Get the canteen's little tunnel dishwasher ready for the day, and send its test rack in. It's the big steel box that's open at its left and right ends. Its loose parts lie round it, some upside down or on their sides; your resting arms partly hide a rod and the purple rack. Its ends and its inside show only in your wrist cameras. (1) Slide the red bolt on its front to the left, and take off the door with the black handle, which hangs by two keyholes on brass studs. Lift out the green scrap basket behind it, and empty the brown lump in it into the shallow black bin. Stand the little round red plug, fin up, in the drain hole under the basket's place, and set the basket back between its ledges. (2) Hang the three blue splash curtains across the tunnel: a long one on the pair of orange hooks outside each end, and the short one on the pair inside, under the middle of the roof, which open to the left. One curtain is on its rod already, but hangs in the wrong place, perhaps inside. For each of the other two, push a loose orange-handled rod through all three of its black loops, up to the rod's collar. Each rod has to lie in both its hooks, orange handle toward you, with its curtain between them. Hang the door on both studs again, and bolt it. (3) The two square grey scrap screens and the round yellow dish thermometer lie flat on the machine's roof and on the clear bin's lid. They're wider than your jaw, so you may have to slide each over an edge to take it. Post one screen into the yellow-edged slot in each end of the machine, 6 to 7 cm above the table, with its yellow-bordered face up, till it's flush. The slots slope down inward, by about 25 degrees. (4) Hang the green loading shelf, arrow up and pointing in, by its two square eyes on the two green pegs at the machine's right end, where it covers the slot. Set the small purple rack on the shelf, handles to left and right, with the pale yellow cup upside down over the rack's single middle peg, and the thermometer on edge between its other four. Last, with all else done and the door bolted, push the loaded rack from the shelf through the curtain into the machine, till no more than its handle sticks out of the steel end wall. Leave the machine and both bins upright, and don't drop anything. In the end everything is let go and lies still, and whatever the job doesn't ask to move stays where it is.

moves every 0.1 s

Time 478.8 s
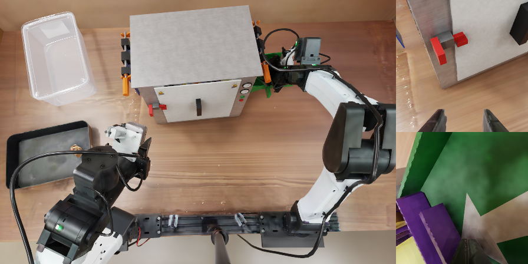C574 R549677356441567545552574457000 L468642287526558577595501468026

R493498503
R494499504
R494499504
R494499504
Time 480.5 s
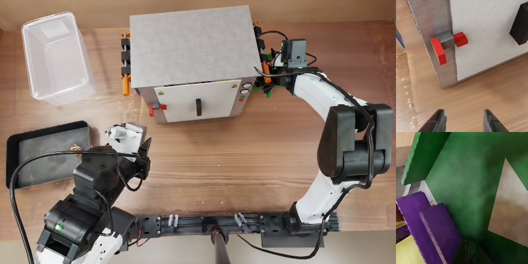C574 R540677355442567545552574457000 L468642287526558577595501468026

R502498504
R502499503
R502499503
R502499502
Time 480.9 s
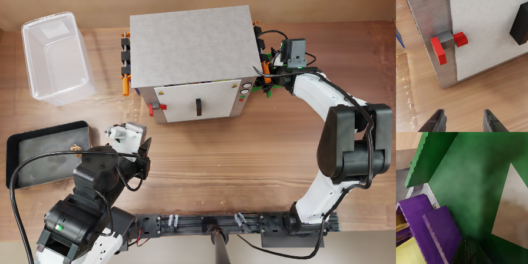C574 R540677355442567546552574457000 L468642287526558577595501468026

R502499502
R502499502
R502499502
R502499501
R502499501
R501499501
R501499501
R501499501
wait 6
R512496499
R523493498
R530491495
R532489495
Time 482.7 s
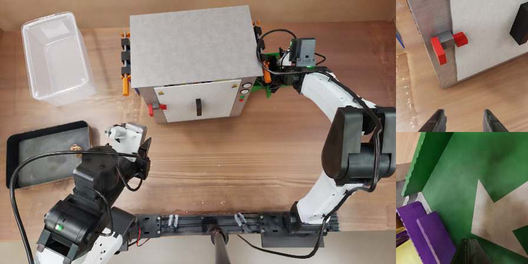C574 R548676355445569547552573455000 L468642287526558577595501468026

R530484493502497500500
R530480491503496500500
R532474492504496501500
R533471492505495501500
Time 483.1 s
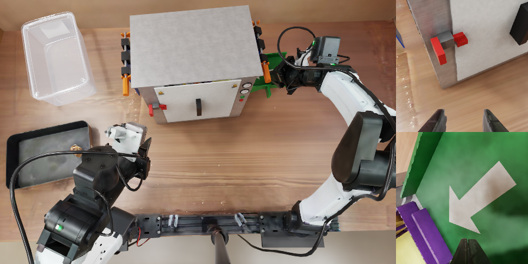C574 R560671351445570546551572452000 L468642287526558577595501468026

R525475494505495501500
R525476495509493506500
R526478495511492510500
R521482496510492510500
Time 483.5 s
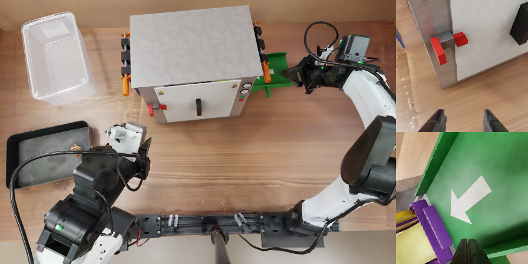C574 R571665349442564550548576457000 L468642287526558577595501468026

R516483497512491513500
R512485498513490516500
R505490498510490514500
R508495500510491514500
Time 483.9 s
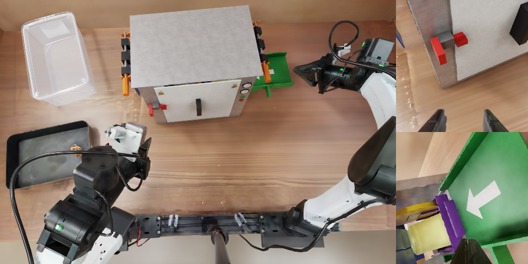C574 R577658349433552554542586469000 L468642287526558577595501468026

R507500500509491515500
R507504499507491516500
R505505500505493512500
R503503500505494511500
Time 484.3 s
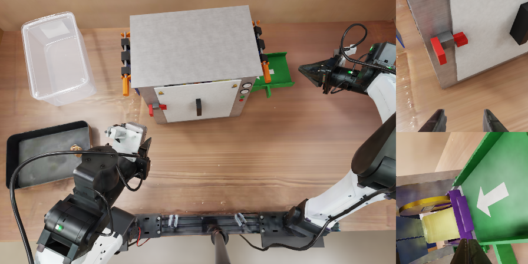C574 R580657349426541553534591478000 L468642287526558577595501468026

R503502500505494511500
R506503500505495511500
R507505500505495511500
R507505500505495512500
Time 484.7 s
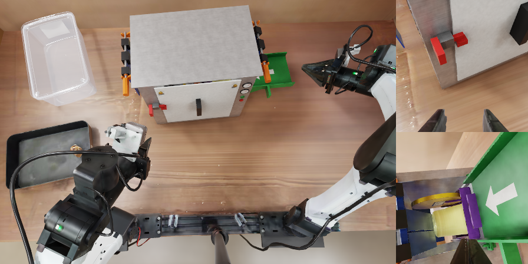C574 R582656348422532553528595483000 L468642287526558577595501468026

R505505501504495510500
R503506501503496508500
R500507501502497506500
R500508501501498505500
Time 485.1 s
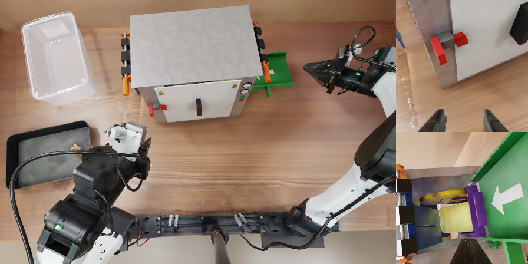C574 R583655348419528552524596487000 L468642287526558577595501468026

R501509501500498505500
R501510501500499505500
R501508501499499504500
R500505499
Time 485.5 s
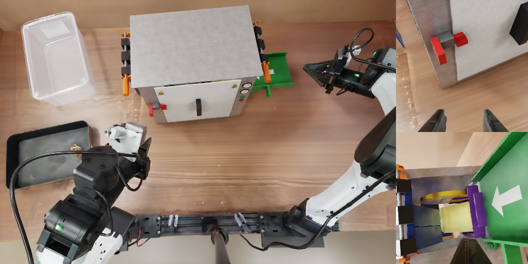C574 R583657349418525551521597488000 L468642287526558577595501468026

R499503499
hold
hold
R500501500500500500540
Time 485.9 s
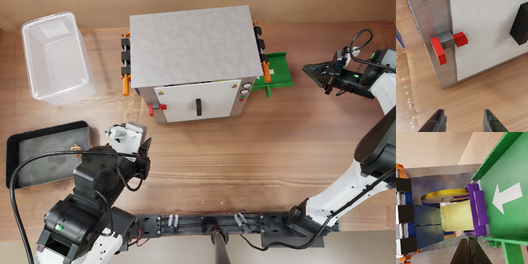C574 R583657349417524551520597487008 L468642287526558577595501468026

R501501500500500500540
R501501500500500499533
R500501500500500499511
R500500501500500499505
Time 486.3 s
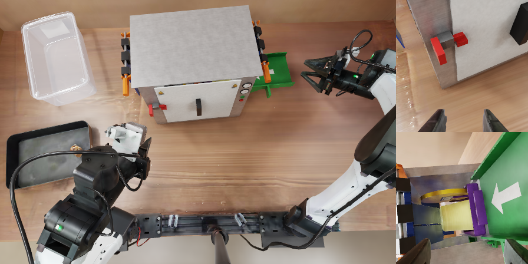C574 R583657348417524551520597487049 L468642287526558577595501468026

hold
hold
hold
hold
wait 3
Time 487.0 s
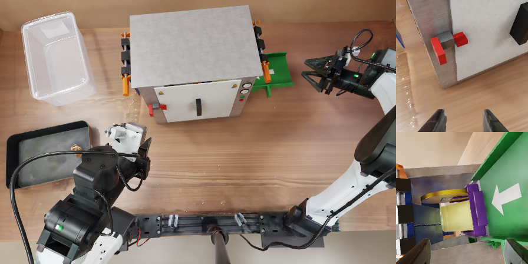C574 R583657349417524551521597487049 L468642287526558577595501468026

hold
hold
hold
hold
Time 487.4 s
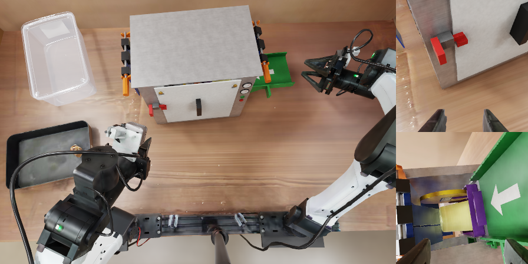C574 R583657349418525551521597487049 L468642287526558577595501468026

hold
hold
hold
hold
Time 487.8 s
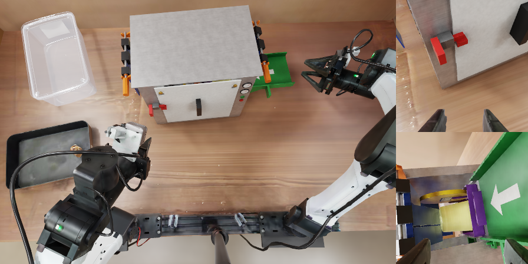C574 R583657349418525551521597487049 L468642287526558577595501468026

hold
hold
hold
hold
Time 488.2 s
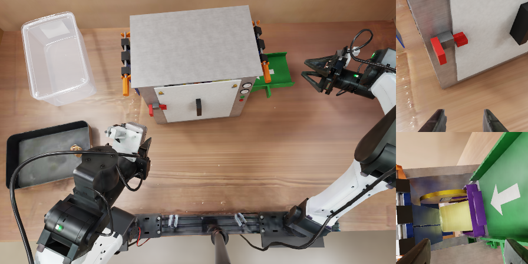C574 R583657349418525551521597487049 L468642287526558577595501468026

done
